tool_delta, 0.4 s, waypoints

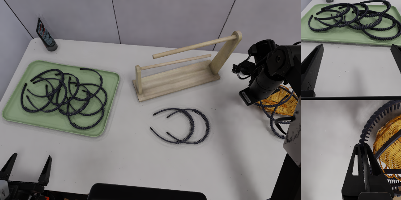R 344 595 295, 17 98 8, 90 -19 41, 4. L -332 562 97, 7 13 99, 100 0 -7, 94. Camera 657, 0 89 45, 100 0 0

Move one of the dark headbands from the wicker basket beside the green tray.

R503497460496511495496
